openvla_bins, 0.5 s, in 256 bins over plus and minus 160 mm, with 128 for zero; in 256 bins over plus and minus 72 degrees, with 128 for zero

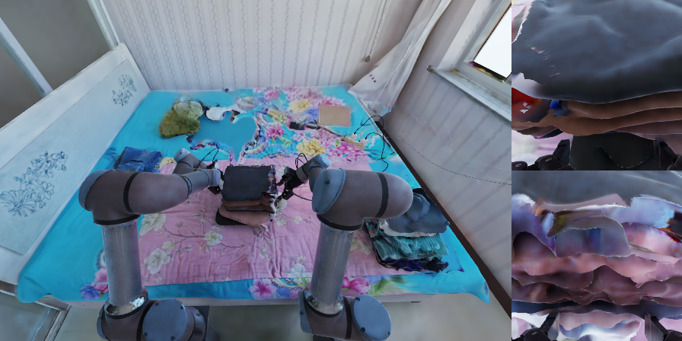R 121 117 1153, -60 53 60, 5 -72 69, 88. L -168 96 1183, 63 56 54, -4 72 -69, 88. Camera 985, -2 -69 -72

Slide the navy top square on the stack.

127 127 127 128 128 128 255 128 128 128 128 128 128 255
